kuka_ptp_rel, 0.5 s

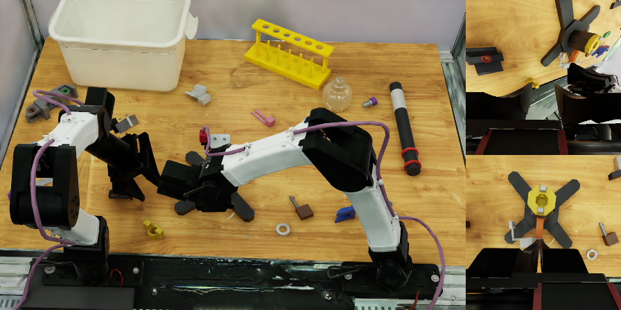R joints 78 115 78 -42 45 72, 171 60 53, 71 -1 -70, 1 -100 3, 0. L joints -2 66 38 -50 31 -15, 169 201 94, 17 -53 -83, 13 -83 55, 51. Camera -668 0 1199, 64 2 -77, 3 -100 0

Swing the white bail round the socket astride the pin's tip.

R: PTP_REL {A1 0.09, A2 0.11, A3 0.10, A4 -0.23, A5 -0.05, A6 0.25}
L: GRIP(51.3)
